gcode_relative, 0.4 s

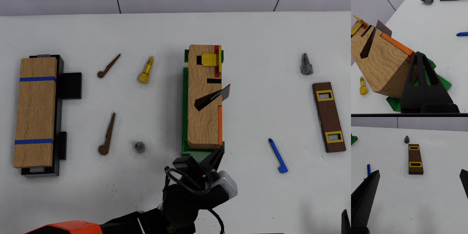R 124 -321 126, 100 5 -2, 5 -100 4, 94. L 244 -31 153, 76 -58 -29, -64 -60 -48, 0. Camera 75 57 913, 30 0 -95, -2 -100 0

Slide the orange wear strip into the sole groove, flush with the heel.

T2 G91 G1 X-0.6 Y0.6 Z1.4 A-0.2 B0.1 C0.0 S0.0
